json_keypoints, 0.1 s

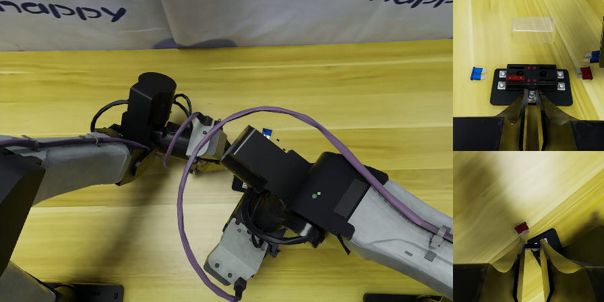R 170 -11 59, -21 39 -90, 57 79 21, 18. L 257 9 23, -20 -95 -23, -98 20 1, 10. Camera 138 16 605, 23 3 -97, 3 -100 -2
{"right": {"points": [195.2, -57.1, 167.0, 159.4, -25.7, 55.2, 181.0, 4.3, 63.1]}, "left": {"points": [280.4, 123.8, 50.0, 242.2, 12.3, 23.1, 271.5, 6.3, 22.9]}}

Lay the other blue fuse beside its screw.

{"right": {"points": [188.9, -31.0, 175.8, 169.3, -16.4, 57.9, 177.5, 1.7, 60.5]}, "left": {"points": [277.1, 128.4, 42.7, 246.8, 16.0, 11.8, 266.5, 12.7, 11.0]}}
